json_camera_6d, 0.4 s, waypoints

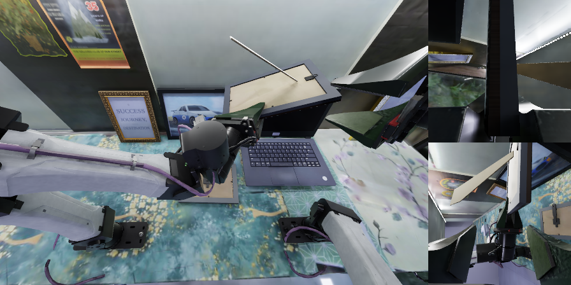R 213 -71 252, -47 -51 72, 39 61 69, 72. L 108 -79 357, 44 -76 48, -37 -64 -67, 14. Camera 555, 1 -63 -78
{"right": {"position": [0.213, -0.071, 0.252], "rotation": [0.790, -0.607, 0.087, 0.391, 0.608, 0.691], "gripper": 0.072}, "left": {"position": [0.108, -0.079, 0.357], "rotation": [-0.819, -0.115, 0.563, -0.371, -0.642, -0.670], "gripper": 0.014}}

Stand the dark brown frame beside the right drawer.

{"right": {"position": [0.204, -0.080, 0.294], "rotation": [0.800, -0.592, 0.099, 0.398, 0.647, 0.651], "gripper": 0.078}, "left": {"position": [0.107, -0.079, 0.356], "rotation": [-0.819, -0.115, 0.563, -0.371, -0.642, -0.671], "gripper": 0.000}}
